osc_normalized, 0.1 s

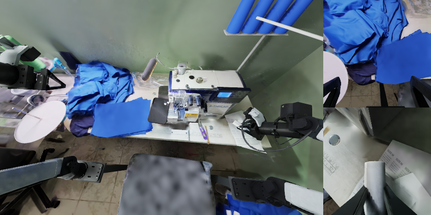R 272 -392 52, 34 41 -84, 71 -71 -6, 20. L 278 447 314, 46 1 -89, 1 -100 0, 98. Camera 62 -3 566, 50 8 -86, 9 -100 -4

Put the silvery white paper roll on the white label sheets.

[0.055, -0.034, 0.001, 0.003, -0.005, 0.115, 0.69, 0.000, 0.000, 0.000, 0.000, 0.000, 0.000, -1.00]
